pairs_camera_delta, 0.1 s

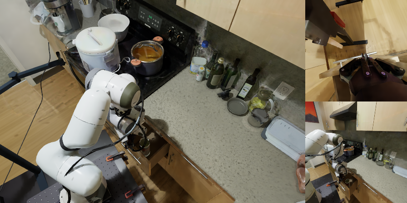R -175 307 1310, -30 77 56, -48 -63 61, 9. Camera 1528, 0 -57 -82

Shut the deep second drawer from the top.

position x=+21 y=-9 z=+7 rotation rx=+3.3 ry=+5.6 rz=-0.3 grip=+1
